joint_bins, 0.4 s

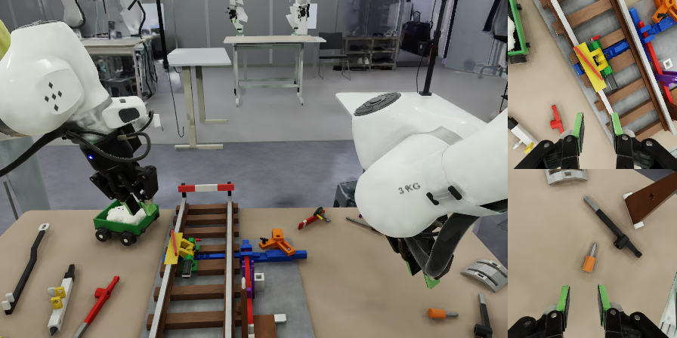R joints -1 -15 22 -142 -19 121 98, 416 -328 98, 4 -38 -92, -91 -39 12, 32. L joints -46 -13 26 -129 -8 131 6, 502 189 184, 14 -27 -95, -35 -91 21, 31. Camera -108 -34 557, 90 1 -43, 1 -100 -1

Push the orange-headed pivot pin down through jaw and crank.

121 157 150 138 93 107 212 96 144 96 131 108 129 124 113 96
